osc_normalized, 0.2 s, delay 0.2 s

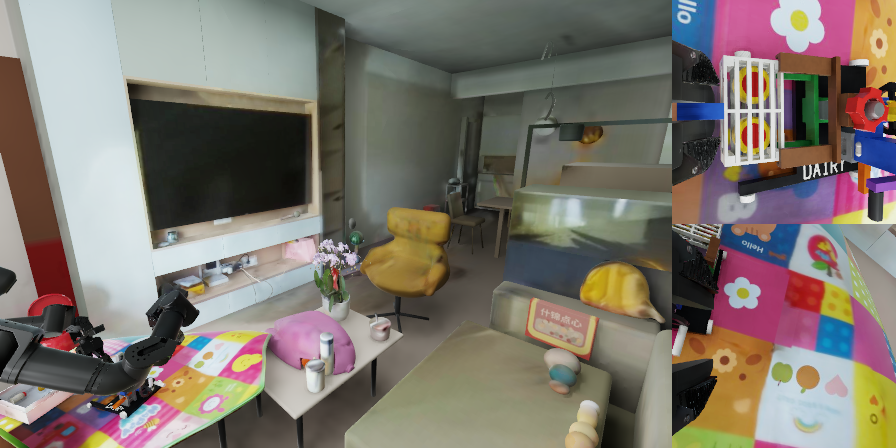R 515 -129 239, 35 38 -86, 27 -92 -29, 46. L 401 171 57, 0 -53 -85, -99 -9 5, 14. Camera -243 -1218 1021, 89 39 -24, 41 -91 0

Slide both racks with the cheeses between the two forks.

[0.000, 0.000, 0.000, 0.000, 0.000, 0.000, -0.12, 0.005, -0.105, 0.003, 0.000, 0.000, 0.000, 1.00]
